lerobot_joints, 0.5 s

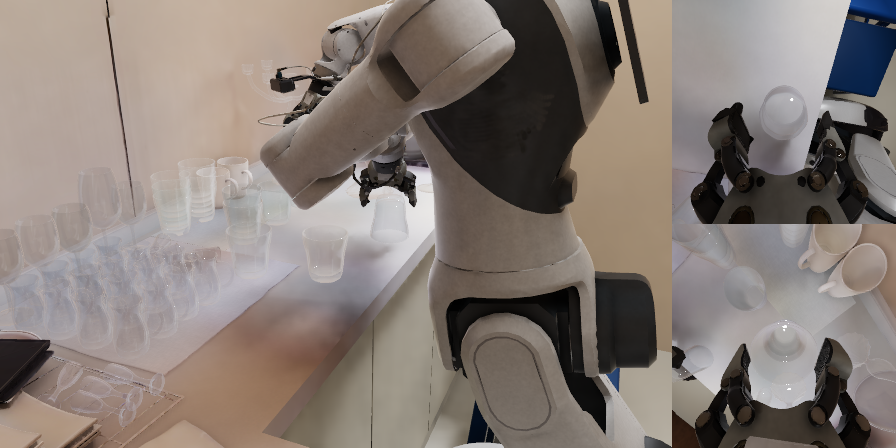R joints -144 29 133 -77 1 -39 36, 516 -369 178, 32 39 -86, 78 -63 0, 93. L joints 31 -102 -4 -85 43 13 -66, 236 -261 82, 10 -49 -87, -98 -19 -1, 93. Camera -185 946 509, 39 -85 -35, -91 -41 -1
{"right_j1.pos": -144.3, "right_j2.pos": 29.1, "right_j3.pos": 133.4, "right_j4.pos": -76.9, "right_j5.pos": 0.9, "right_j6.pos": -39.2, "right_j7.pos": 35.8, "right_grip.pos": 77, "left_j1.pos": 30.7, "left_j2.pos": -101.7, "left_j3.pos": -3.8, "left_j4.pos": -85.0, "left_j5.pos": 42.5, "left_j6.pos": 12.6, "left_j7.pos": -65.7, "left_grip.pos": 77}

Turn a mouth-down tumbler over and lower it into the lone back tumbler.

{"right_j1.pos": -148.3, "right_j2.pos": 30.0, "right_j3.pos": 133.1, "right_j4.pos": -75.6, "right_j5.pos": -1.6, "right_j6.pos": -38.5, "right_j7.pos": 31.3, "right_grip.pos": 52, "left_j1.pos": 32.1, "left_j2.pos": -101.5, "left_j3.pos": -2.5, "left_j4.pos": -83.3, "left_j5.pos": 43.2, "left_j6.pos": 11.9, "left_j7.pos": -63.3, "left_grip.pos": 78}
